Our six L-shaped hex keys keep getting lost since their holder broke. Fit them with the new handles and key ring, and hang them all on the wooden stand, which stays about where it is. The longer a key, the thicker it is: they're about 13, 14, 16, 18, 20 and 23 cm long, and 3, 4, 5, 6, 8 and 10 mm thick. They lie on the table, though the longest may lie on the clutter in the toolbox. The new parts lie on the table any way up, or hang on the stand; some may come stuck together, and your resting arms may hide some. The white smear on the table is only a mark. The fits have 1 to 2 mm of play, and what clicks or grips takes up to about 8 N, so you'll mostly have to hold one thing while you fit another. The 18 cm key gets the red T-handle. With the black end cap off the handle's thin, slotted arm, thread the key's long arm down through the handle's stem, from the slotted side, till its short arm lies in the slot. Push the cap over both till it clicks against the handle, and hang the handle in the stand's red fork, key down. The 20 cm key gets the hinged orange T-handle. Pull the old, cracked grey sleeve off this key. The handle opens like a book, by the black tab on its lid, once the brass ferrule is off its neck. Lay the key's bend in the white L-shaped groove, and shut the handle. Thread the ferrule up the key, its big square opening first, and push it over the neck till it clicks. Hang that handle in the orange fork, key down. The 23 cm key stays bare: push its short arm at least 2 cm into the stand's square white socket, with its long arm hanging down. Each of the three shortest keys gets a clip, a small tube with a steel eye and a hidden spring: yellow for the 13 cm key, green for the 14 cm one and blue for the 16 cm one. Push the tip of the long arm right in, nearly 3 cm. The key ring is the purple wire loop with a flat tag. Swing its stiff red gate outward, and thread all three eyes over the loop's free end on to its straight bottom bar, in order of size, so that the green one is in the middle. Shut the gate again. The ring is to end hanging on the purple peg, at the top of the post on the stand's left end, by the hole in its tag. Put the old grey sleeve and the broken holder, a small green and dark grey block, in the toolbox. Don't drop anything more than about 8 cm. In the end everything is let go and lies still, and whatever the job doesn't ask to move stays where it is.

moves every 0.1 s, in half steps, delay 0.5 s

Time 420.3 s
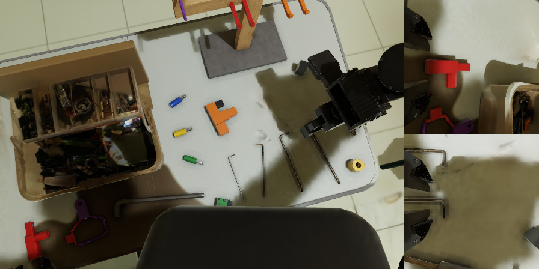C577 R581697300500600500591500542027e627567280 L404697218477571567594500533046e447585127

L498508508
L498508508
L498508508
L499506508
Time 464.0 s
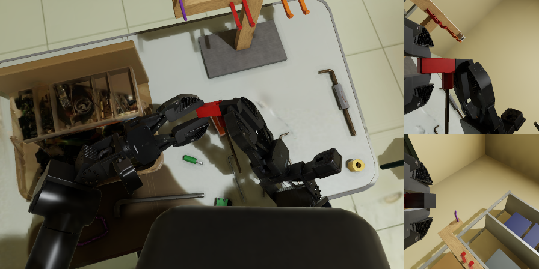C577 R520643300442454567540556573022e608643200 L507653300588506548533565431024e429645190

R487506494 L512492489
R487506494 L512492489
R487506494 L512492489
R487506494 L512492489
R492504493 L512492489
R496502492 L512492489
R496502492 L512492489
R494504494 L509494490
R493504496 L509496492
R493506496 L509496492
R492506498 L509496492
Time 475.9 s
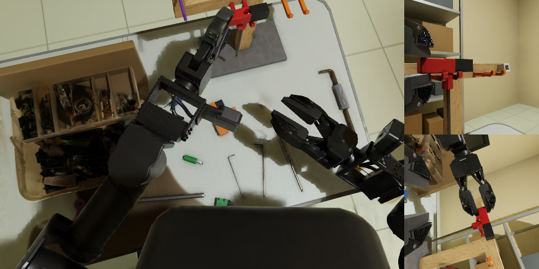C577 R546656303421500562558533574037e643610212 L519639345549500587499600500024e441649217

L499504502500502500514e492496506
L499502502500502500512
L499502502500500500511
L500502500500500500505
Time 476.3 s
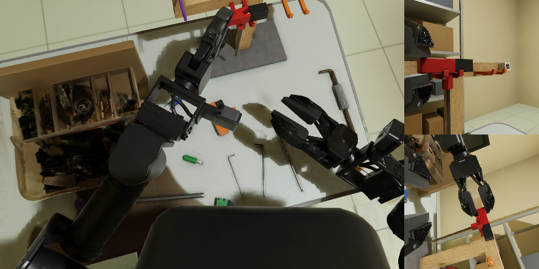C577 R546656303421500562558533574037e643610212 L519639346549500587499600501024e441649218

hold
hold
hold
hold
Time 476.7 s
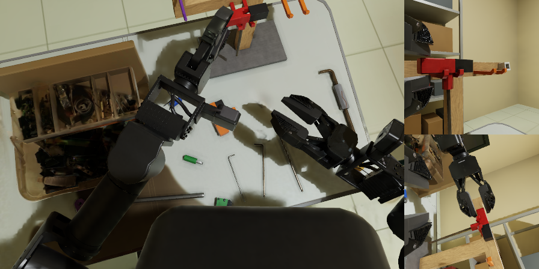C577 R546656303421500562558533574037e643610212 L519640346550499587500600501032e441648218

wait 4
L495500490
L488500479
L483500476
L481500475
L482500477
L482502477498498499489
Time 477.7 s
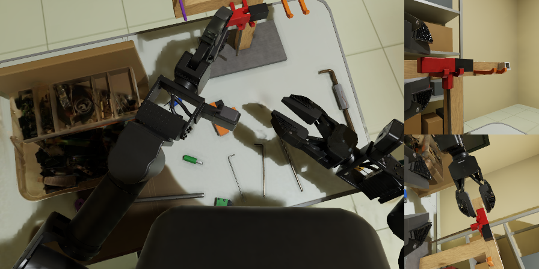C577 R546656303421500562558533574037e643610212 L519640346550499587500600501035e440648218

L480504477496498499489
L481506475494500500492
L481508475494500500500
L481504475494498500500
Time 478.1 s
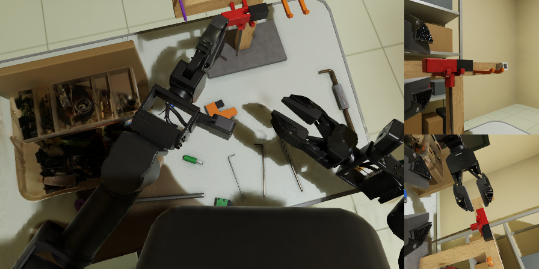C577 R546656303421500562558533574037e643610212 L517640341550499587500600501035e438648213

L483506480
L483506480494500498500
L481510479492500499500
L480510477490498499500
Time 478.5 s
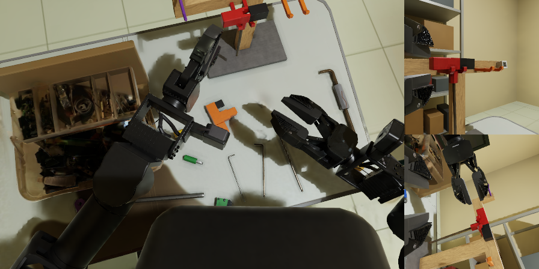C577 R546656303421500562558533574037e643610212 L514640336550501587500600498026e434648209

L482510477490498499500
L482510477490500499500
L479510479492500499500
L479510479492498499500
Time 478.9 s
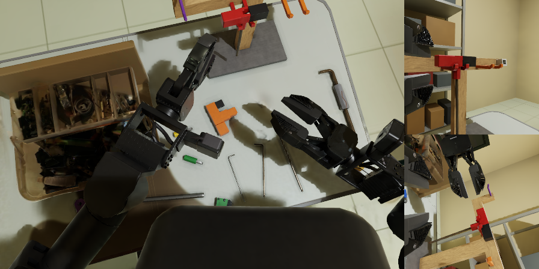C577 R546656303421500562558533574037e643610212 L511642331550505587500600494026e431647204

L481510479490498499500
L484508478490500499500
L481508479492500499500
L479510479491498501500
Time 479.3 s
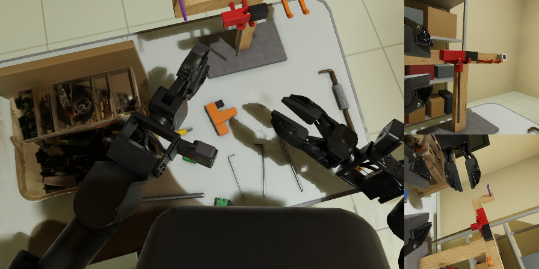C577 R546656303421500562558533574037e643610212 L507644327549510586501599487026e428645200

L480512477489498501500
L483510476490500499500
L480510477490500499500
L480510477492498499500
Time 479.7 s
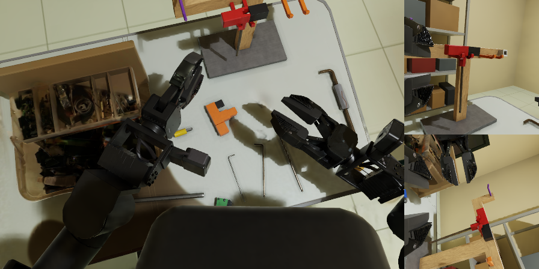C577 R546656303421500562558533574037e643610212 L504646322549516586502598481026e425643196

L483508480492498499500
L484510478490500499500
L481508479491500501500
L479510479491500501500
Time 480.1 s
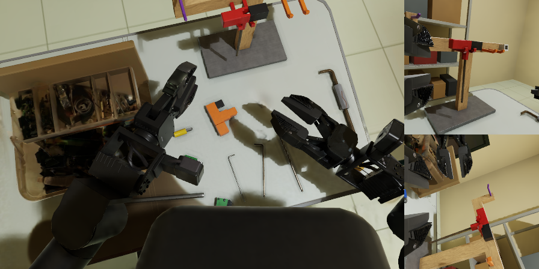C577 R546656303421500562558533574037e643610212 L501648318549521585502597474026e422641192

L482510477490500499500
L480512477489498501500e490486478
L480510477491498501500e491486476
L480510477491498501500
